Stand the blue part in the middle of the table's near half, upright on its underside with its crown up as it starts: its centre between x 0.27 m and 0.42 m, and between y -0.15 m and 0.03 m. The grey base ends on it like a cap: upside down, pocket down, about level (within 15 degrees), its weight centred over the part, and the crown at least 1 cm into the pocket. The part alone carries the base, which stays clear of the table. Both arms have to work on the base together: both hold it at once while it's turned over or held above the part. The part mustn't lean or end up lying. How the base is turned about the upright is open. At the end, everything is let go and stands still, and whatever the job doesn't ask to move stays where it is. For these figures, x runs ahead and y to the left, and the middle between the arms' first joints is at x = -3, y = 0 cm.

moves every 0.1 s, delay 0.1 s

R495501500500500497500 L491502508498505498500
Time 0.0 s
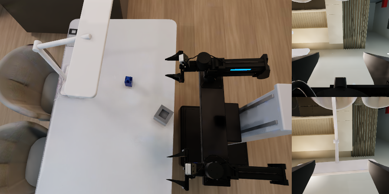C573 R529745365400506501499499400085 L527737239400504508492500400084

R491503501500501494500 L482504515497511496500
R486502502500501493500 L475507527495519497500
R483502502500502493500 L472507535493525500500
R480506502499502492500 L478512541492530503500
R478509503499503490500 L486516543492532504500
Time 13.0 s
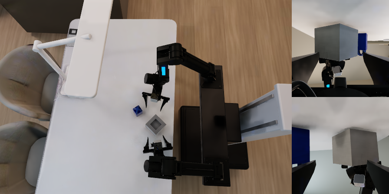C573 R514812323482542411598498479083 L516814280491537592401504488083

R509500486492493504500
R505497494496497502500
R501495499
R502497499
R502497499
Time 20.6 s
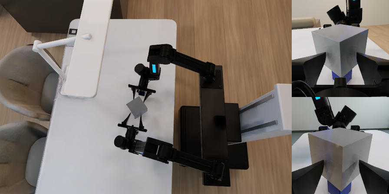C573 R493802333476505403403496524055 L488800311517506598598501483056

R499507493 L506509511
R500500500500500500500 L500500500500500500500
R500500500500500500500 L500500500500500500500
hold
L500501503
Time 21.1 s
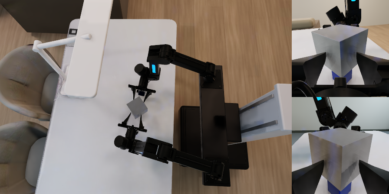C573 R493803333477504403403495523054 L488801311518506598598502482056

L501501503
L501501503
R500501503500500501518 L499501497500500500517
R501501508500500501518 L498501492500500500517
R503500513502503499513 L497500487498498500513
R503500517504505498500 L494499482497494501500
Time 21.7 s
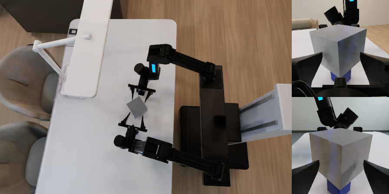C573 R493802335477504403403494523071 L489801311519506598598501480072

R503494523507509498511 L490493475494490502512
R505492529509512497510 L488489471491487503511
R507488532510514496506 L486483466489485503506
R507486532511515496500 L486482465489484503500
R505485529510513496500 L488484470490486502500
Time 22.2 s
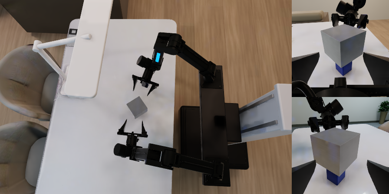C573 R496796346462515409407495538082 L486794300504516599600501496083

R503486525508511497500 L489485475491488501500
R502494514505506497500 L493493485494493501500
R500500506502503498500 L496499492497496501500
R500503501 L498503496
R500502502 L497502497
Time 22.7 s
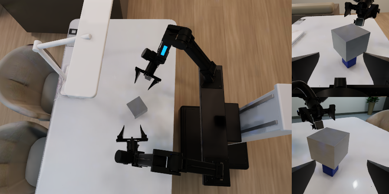C573 R498791353453522415412493547082 L485789293493524597600503507083

R499503502 L496501497
R499503502 L496501497
R499502502 L497501497
L498500497
L499500498
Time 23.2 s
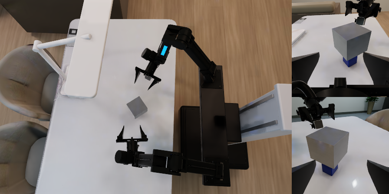C573 R497791354453523415412493547082 L484790292491525597600503508083

hold
hold
hold
hold
hold
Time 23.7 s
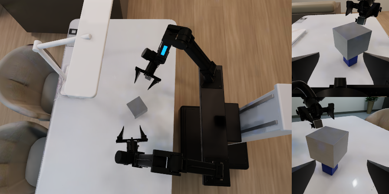C573 R497792354452523415412494548082 L484790292491525596600503508083

hold
hold
hold
hold
hold
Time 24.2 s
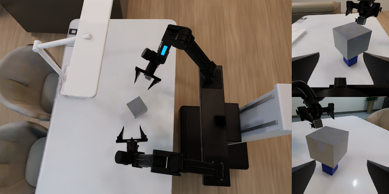C573 R497792354452523415412494548083 L484790292491525596600503508083

hold
hold
hold
hold
hold
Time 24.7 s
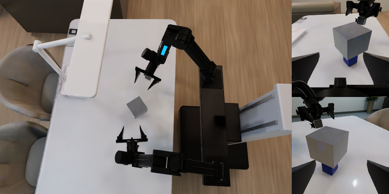C573 R497792354452523415412494548083 L484790292491525596600503508083

done
